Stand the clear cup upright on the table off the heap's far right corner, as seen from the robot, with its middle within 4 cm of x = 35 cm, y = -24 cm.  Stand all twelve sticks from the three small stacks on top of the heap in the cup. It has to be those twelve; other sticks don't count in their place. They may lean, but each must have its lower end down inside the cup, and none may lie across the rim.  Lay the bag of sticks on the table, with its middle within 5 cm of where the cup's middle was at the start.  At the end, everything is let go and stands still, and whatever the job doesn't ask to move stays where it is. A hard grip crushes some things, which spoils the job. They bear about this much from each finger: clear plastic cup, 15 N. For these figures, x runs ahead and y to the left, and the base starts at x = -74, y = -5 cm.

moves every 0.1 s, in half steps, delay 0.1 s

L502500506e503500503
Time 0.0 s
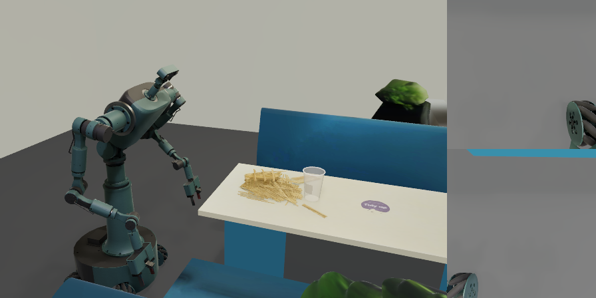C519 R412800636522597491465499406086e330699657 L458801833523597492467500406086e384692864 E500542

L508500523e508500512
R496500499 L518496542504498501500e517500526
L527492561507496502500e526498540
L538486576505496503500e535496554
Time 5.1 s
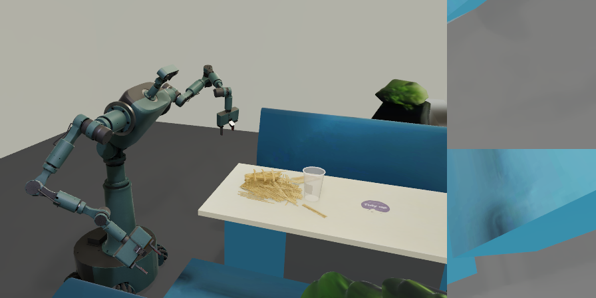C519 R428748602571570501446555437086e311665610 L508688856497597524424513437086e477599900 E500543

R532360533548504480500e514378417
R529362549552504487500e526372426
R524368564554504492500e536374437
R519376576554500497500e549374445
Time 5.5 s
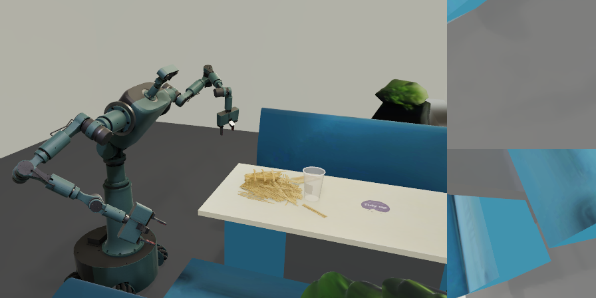C519 R435717611581555522453582468086e315638592 L508688856497597524424513437086e477599900 E500543

R515384577560504503500e561376454
R510394579558504508500e571380466
R508406580557504512500e578386476
R505416578556506517500e585396484
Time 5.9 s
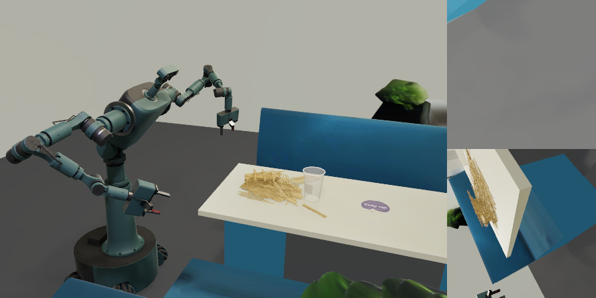C519 R438692628580543542450586509086e328612583 L508688856497597524424513437086e477599900 E500543

R503426571553506520500e589402493
R503440565549508521500e589416502
R503450560543508521500e587428507
R501458552539508523500e580438513
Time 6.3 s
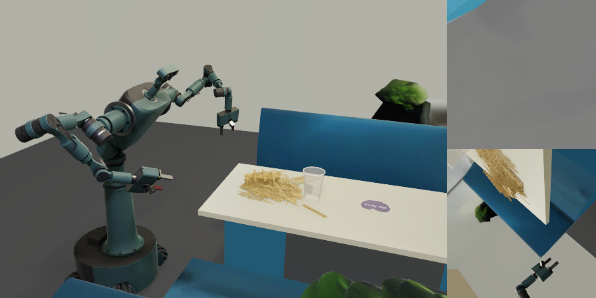C519 R439676643578535553440567544086e346592582 L508688856497597524424513437086e477599900 E500543

R500468544535510522500e573448517
R501476535530510519500e567458517
R501482529525508517500e554468518
R499488523517506513500e543476515
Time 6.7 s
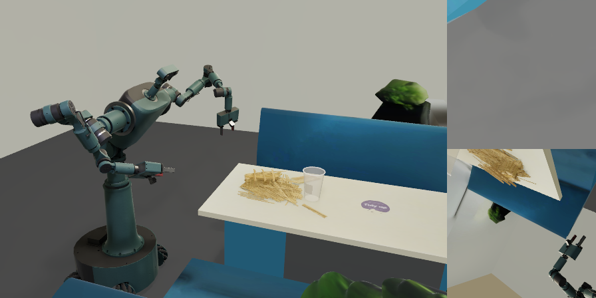C519 R440669652577532556436543564086e361582586 L508688856497597524424513437086e477599900 E500543

R499492515512504511500e532482513
R500496506508504506500e517490507
Re507498502
hold
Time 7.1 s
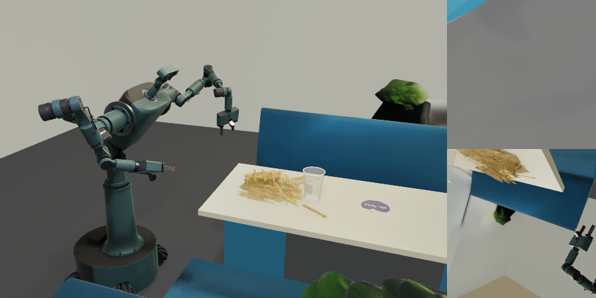C519 R440667655577532556436533569086e367578588 L508688856497597524424513437086e477599900 E500543

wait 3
B505499501
B510499501
B515498501
B518497500
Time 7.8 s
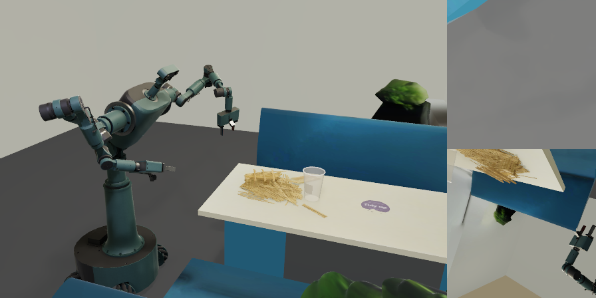C519 R441667655577532556436533569086e368578587 L509688855497597524424513437086e478599900 E500543

B518497500
B518497500
B518497500
B518497500
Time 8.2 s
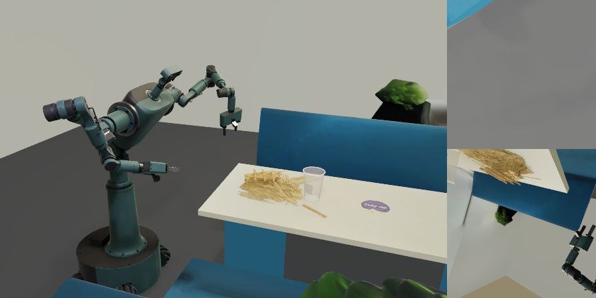C519 R445667652577532556436533569086e372578585 L514688853497597524424513437086e482599898 E500543

B519496500
B519496500
B519496500
B518497500
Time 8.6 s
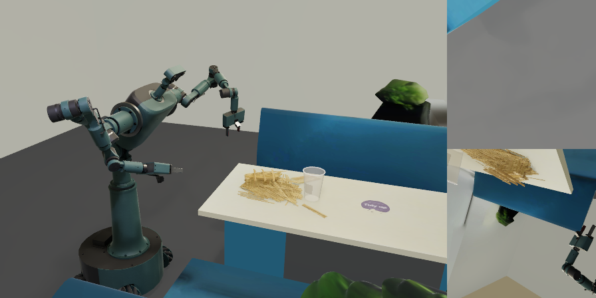C519 R450667650577532556436533569086e377578583 L518688851497597524424513437086e487599896 E500543

B518497500
B518497500
B518497500
B518497500
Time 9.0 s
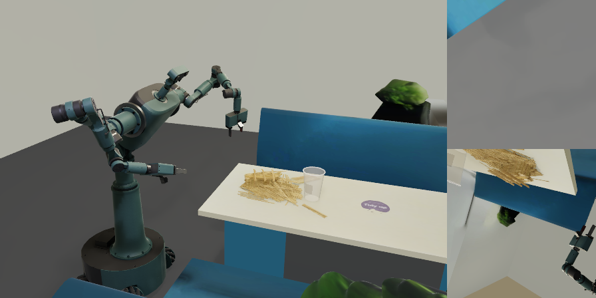C519 R454667648577532556436533569086e381578581 L522688849497597524424513437086e491599893 E500543

B518497500
B519497500
B519497500
B519497500
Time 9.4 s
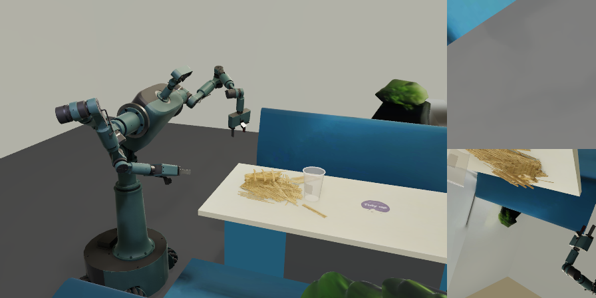C519 R458667646577532556436533569086e385578579 L527688847497597524424513437086e495599891 E500543

B519496500
B518496500
B518496500
B518497500
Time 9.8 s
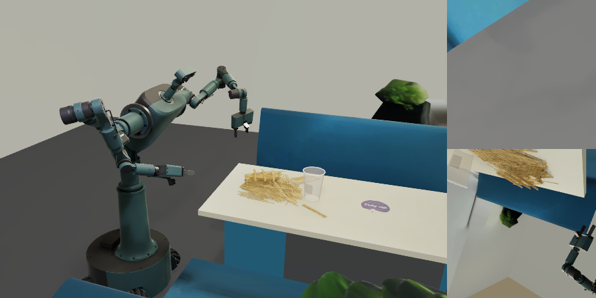C519 R463667644577532556436533569086e390578576 L531688844497597524424513437086e500599889 E500543

B518497500
B518497500
B519497500
B519497500
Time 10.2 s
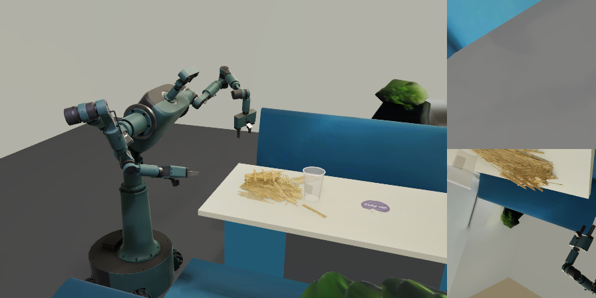C519 R467667641577532556436533569086e394578574 L535688842497597524424513437086e504599887 E500543

B519497500
B518497500
B518497500
B518497500
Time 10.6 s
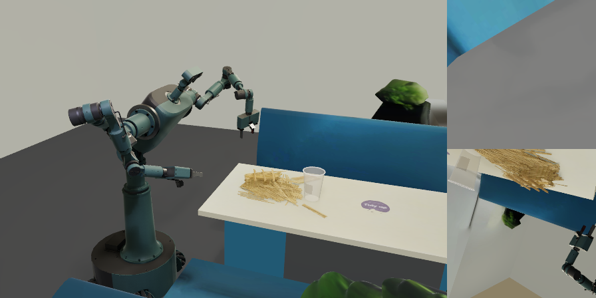C519 R471667639577532556436533569086e399578572 L540688840497597524424513437086e508599885 E500543

B518497500
B519496500
B519496500
B519496500
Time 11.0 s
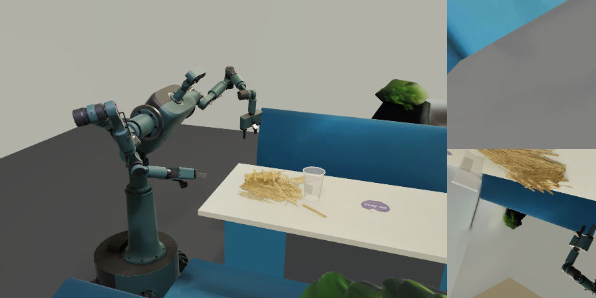C519 R476667637577532556436533569086e403578570 L544688838497597524424513437086e513599883 E500543

B519497500
B518497500
B518497500
B518497500
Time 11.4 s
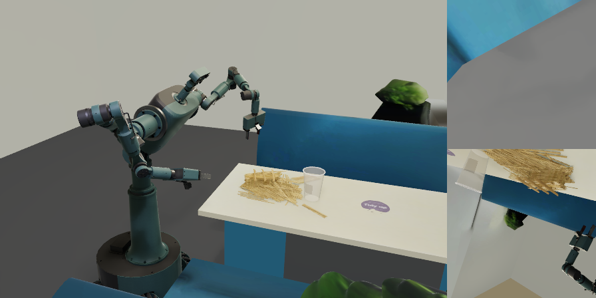C519 R480667635577532556436533569086e407578567 L549688835497597524424513437086e517599880 E500543

B518497500
B518497500
B518497500
B519497500
